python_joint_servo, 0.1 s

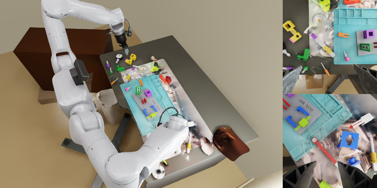R joints 65 -23 -82 -108 78 40 33, 387 -282 191, 21 33 -92, 72 -69 -9, 33. L joints -80 -53 90 -106 -155 58 12, 379 315 304, 15 -3 -99, -5 -100 2, 83. Camera 68 -577 1118, 26 51 -82, 89 -45 0
right.servo_j([1.139, -0.399, -1.425, -1.891, 1.358, 0.700, 0.574])
right.gripper.move(0.033)
left.servo_j([-1.397, -0.919, 1.566, -1.858, -2.697, 1.008, 0.217])
left.gripper.move(0.083)

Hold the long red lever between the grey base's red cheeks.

right.servo_j([1.035, -0.435, -1.447, -1.816, 1.220, 0.478, 0.693])
right.gripper.move(0.032)
